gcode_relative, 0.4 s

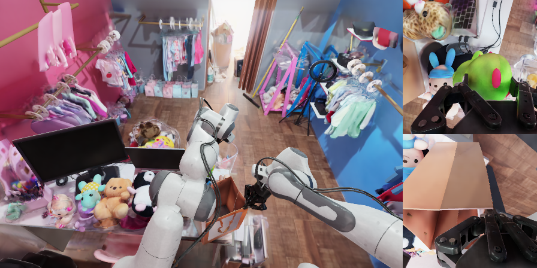R 333 -107 297, -23 41 -88, -88 -48 0, 3. L 661 87 251, -7 32 -94, 97 26 1, 64. Camera -89 80 1163, 70 4 -71, 8 -100 2

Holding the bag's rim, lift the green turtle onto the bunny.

T1 G91 G1 X0.1 Y0.3 Z0.0 A0.1 B0.0 C0.1 S0.3
T2 G91 G1 X0.9 Y0.3 Z-39.7 A0.2 B0.1 C-0.3 S25.2
